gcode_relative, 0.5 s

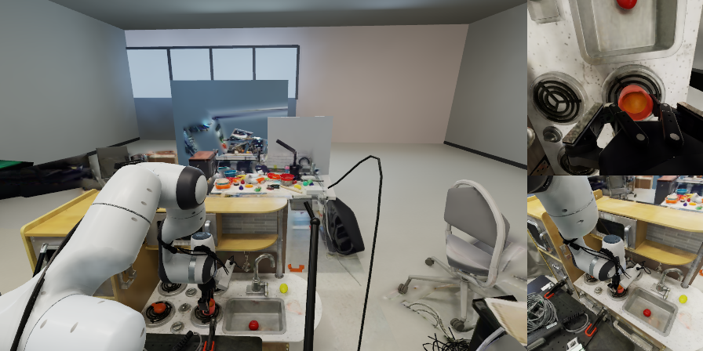R 559 -39 48, 7 0 -100, -100 3 -7, 56. Camera -281 -329 884, 95 7 -30, 8 -100 0

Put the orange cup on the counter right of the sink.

G91 G1 X-5.0 Y-66.9 Z24.5 A-0.1 B0.4 C-12.3 S15.1
